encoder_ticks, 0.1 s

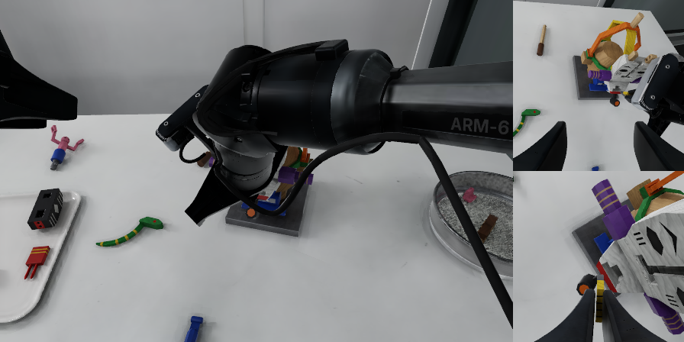R joints 52 105 -84 -28 54 20, 340 -6 160, 53 1 -85, 59 -72 36, 4. L joints 7 63 -58 -49 59 35, 287 177 303, 57 -56 -60, -39 -83 41, 49. Camera -2 -21 470, 76 1 -65, 0 -100 -1
2637,3244,1096,1724,2662,2271,4,2122,2764,1383,1490,2716,2441,49

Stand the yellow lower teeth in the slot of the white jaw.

2662,3269,1083,1659,2700,2202,0,2122,2764,1385,1492,2719,2457,50
